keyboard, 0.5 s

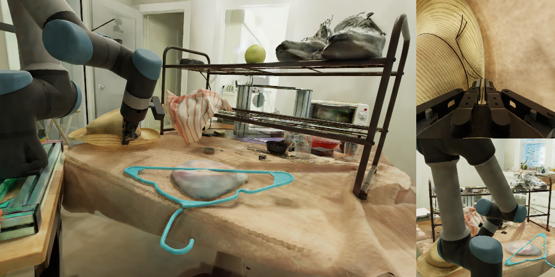R -261 186 701, -36 84 40, 42 53 -74, 6. Camera 232, 2 23 97, 100 -8 0

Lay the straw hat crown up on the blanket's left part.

> f3 x6
